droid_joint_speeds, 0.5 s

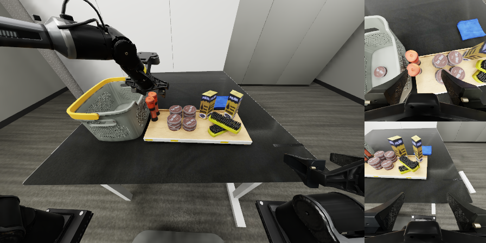R joints 5 -4 -28 -4 72 1, 90 -338 202, 78 -2 -63, -2 -100 1, 106. L joints -34 102 -85 20 47 -33, 404 82 214, 55 -14 -82, -25 -97 -1, 83. Camera -22 -24 439, 73 -2 -68, -4 -100 -1

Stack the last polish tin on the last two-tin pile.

[0.00, 0.00, 0.00, 0.00, 0.00, 0.00, 0.01, 0.53, 0.04, -0.08, 0.08, 0.14, -0.22, 0.15]
